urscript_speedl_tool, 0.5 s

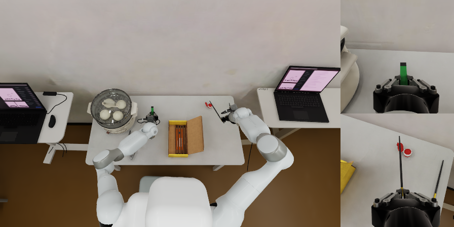R 380 1252 553, -15 93 34, 92 1 39, 5. L -141 1346 656, -5 61 79, 100 0 7, 18. Camera 1413, 0 90 43, 100 0 0

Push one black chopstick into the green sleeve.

speedl(in_tool([0.014, -0.065, -0.088, 0.10, -0.01, -0.29]), a=5) # right
rq_move(255) # right
speedl(in_tool([-0.015, 0.008, -0.064, -0.30, 0.00, 0.21]), a=5) # left
rq_move(255) # left
